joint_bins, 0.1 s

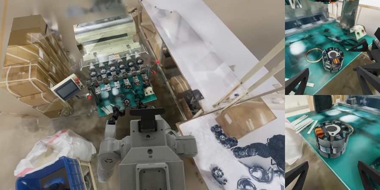R joints -8 -7 30 66 1 3 35, 560 98 42, 44 83 -34, 88 -47 0, 89. L joints -21 16 0 -104 8 11 21, 500 222 145, 85 -39 -34, -42 -91 0, 88. Camera -122 39 1563, 47 -3 -88, -6 -100 0

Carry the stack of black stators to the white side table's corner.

127 129 128 126 128 129 128 253 128 128 128 129 128 128 127 254
